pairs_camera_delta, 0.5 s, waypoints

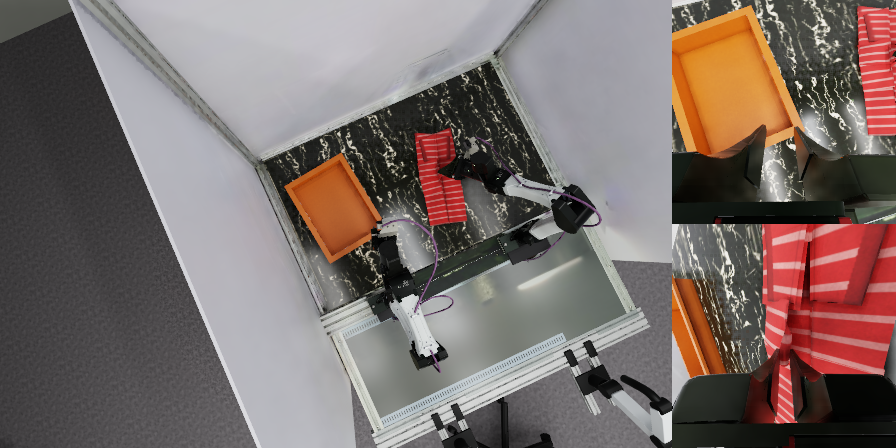R 444 -222 1314, -60 -40 69, 77 -6 63, 12. L 155 15 1127, -13 -79 60, 99 -15 0, 33. Camera 1354, -1 -7 -100

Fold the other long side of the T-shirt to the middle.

R: position x=-12 y=-12 z=-23 rotation rx=+3.0 ry=-5.4 rz=+0.5 grip=-12 | L: position x=+0 y=+0 z=+0 grip=+1
